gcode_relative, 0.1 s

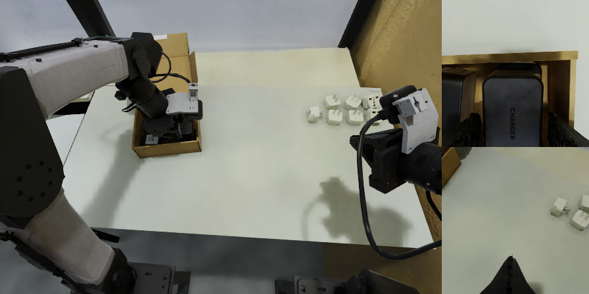R 248 -200 209, 66 41 -63, 50 -86 -4, 0. L 354 158 67, 5 -28 -96, -99 -13 -1, 51. Camera 38 -1 567, 47 8 -88, 7 -100 -5

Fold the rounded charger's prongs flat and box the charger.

T1 G91 G1 X-0.3 Y0.6 Z0.3
T2 G91 G1 X-1.8 Y-0.5 Z16.4 A-0.2 B0.3 C-0.1 S50.2
